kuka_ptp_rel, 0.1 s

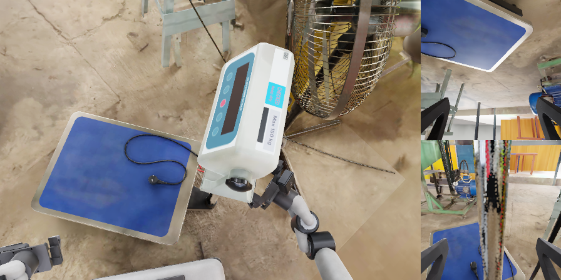R joints -62 115 -82 -121 86 -37 -50, 361 -296 594, 71 71 -1, 71 -71 -1, 88. L joints 51 76 111 -141 16 -67 -85, 279 253 507, 56 -2 -83, -3 100 -5, 89. Camera 111 -87 1440, 38 -14 -91, -17 -98 8

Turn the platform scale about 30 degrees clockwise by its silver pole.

R: PTP_REL {A1 0.00, A2 0.19, A3 -0.16, A4 0.13, A5 0.14, A6 -0.16, A7 -0.41}
R: GRIP(90.0)
